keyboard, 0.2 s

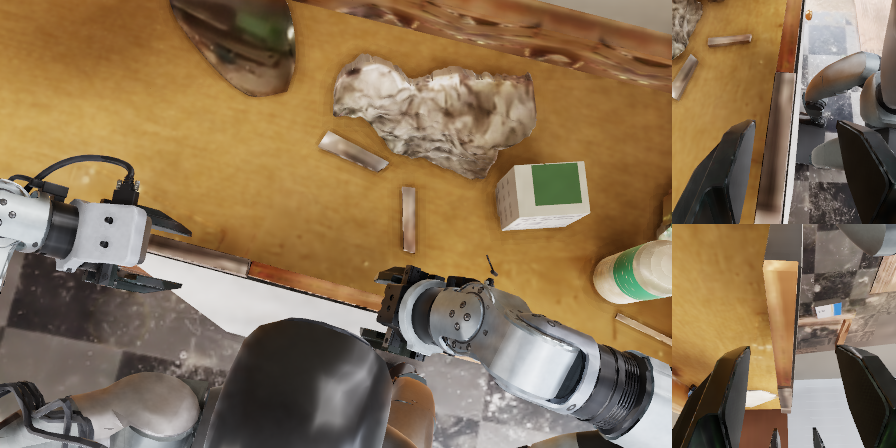R 37 704 45, -45 88 14, -30 0 -95, 46. L -157 687 90, 76 64 -14, -17 -1 -99, 46. Camera 897, 0 98 18, 100 0 0

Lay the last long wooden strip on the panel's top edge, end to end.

L> x1
